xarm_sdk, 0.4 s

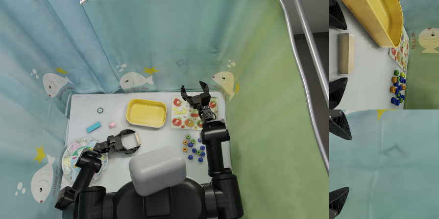R 597 -210 248, 95 18 -24, 18 -98 -1, 92. L 357 126 10, 24 -90 -37, -96 -26 1, 92. Camera 55 -34 1325, 34 -1 -94, -9 -100 -2
right.set_servo_cartesian([596.9, -210.5, 248.5, -178.2, -76.2, 8.8])
right.set_gripper_position(850)
left.set_servo_cartesian([356.5, 125.5, 9.7, 178.6, -68.1, -73.4])
left.set_gripper_position(848)

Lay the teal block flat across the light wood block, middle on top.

left.set_servo_cartesian([354.2, 146.3, 36.4, 178.7, -67.5, -73.5])
left.set_gripper_position(850)
